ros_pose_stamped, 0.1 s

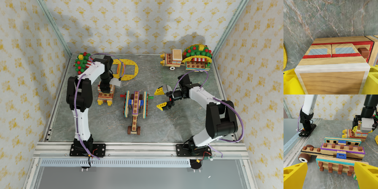R 245 -94 168, -12 96 -25, 99 12 -2, 74. L 396 220 56, -1 1 -100, -100 8 1, 63. Camera -165 3 954, 49 -1 -87, 0 -100 1
right_pose: {position: {x: 0.2449, y: -0.0939, z: 0.1681}, orientation: {x: -0.530, y: -0.589, z: -0.401, w: 0.460}}
right_gripper: {position: 0.0738}
left_pose: {position: {x: 0.3958, y: 0.2200, z: 0.0560}, orientation: {x: -0.679, y: 0.734, z: 0.005, w: 0.000}}
left_gripper: {position: 0.0630}

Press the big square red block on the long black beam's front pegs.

right_pose: {position: {x: 0.2448, y: -0.0939, z: 0.1684}, orientation: {x: -0.529, y: -0.589, z: -0.402, w: 0.461}}
right_gripper: {position: 0.0728}
left_pose: {position: {x: 0.3958, y: 0.2200, z: 0.0597}, orientation: {x: -0.679, y: 0.734, z: 0.006, w: 0.000}}
left_gripper: {position: 0.0222}
